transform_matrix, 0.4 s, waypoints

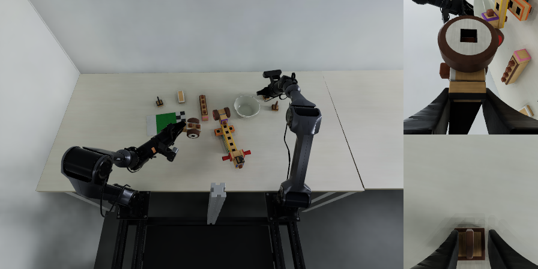R 581 -322 32, 47 9 -88, 18 -98 0, 27. L 273 110 189, 71 -68 -18, 2 28 -96, 31. Camera -170 16 934, 48 1 -88, 2 -100 0
right matrix: 0.861 0.184 0.475 0.581 0.161 -0.983 0.089 -0.322 0.483 0.000 -0.876 0.032; gripper: 0.027
left matrix: -0.704 0.025 0.710 0.273 -0.677 0.276 -0.682 0.110 -0.213 -0.961 -0.178 0.189; gripper: 0.031

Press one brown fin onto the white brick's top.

right matrix: 0.857 0.188 0.480 0.584 0.163 -0.982 0.093 -0.317 0.489 -0.001 -0.872 0.032
left matrix: -0.704 0.026 0.710 0.273 -0.677 0.279 -0.681 0.110 -0.216 -0.960 -0.179 0.189; gripper: 0.000
